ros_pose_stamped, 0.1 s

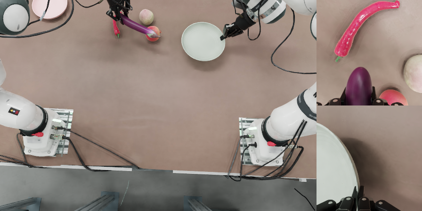R 477 -335 68, -12 51 -85, 20 -83 -52, 5. L 529 175 113, -21 -24 -95, 75 -66 0, 35. Camera -178 -19 1064, 27 1 -96, 4 -100 1
right_pose: {position: {x: 0.4768, y: -0.3347, z: 0.0682}, orientation: {x: -0.956, y: -0.115, z: 0.030, w: 0.269}}
right_gripper: {position: 0.0052}
left_pose: {position: {x: 0.5293, y: 0.1749, z: 0.1133}, orientation: {x: 0.899, y: 0.406, z: -0.148, w: 0.067}}
left_gripper: {position: 0.0349}

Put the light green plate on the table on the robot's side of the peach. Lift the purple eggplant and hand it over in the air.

right_pose: {position: {x: 0.4439, y: -0.2650, z: 0.0736}, orientation: {x: -0.953, y: -0.170, z: 0.045, w: 0.246}}
right_gripper: {position: 0.0000}
left_pose: {position: {x: 0.4614, y: 0.1526, z: 0.1407}, orientation: {x: 0.813, y: 0.555, z: -0.144, w: 0.095}}
left_gripper: {position: 0.0001}
